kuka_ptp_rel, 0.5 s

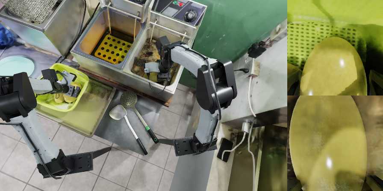R joints 14 123 87 -53 -6 -72, 384 -187 199, -1 10 -99, 100 -7 -2, 65. L joints 11 142 72 -3 14 36, 430 345 35, 31 -18 -94, -46 -89 2, 93. Camera 69 -8 926, 28 -10 -96, -14 -99 6

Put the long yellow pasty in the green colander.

R: PTP_REL {A1 0.36, A2 -2.59, A3 1.64, A4 -6.22, A5 0.06, A6 0.48}
R: GRIP(54.6)
L: PTP_REL {A1 -0.02, A2 -4.36, A3 -0.60, A4 -5.40, A5 -0.05, A6 -0.07}
L: GRIP(94.0)
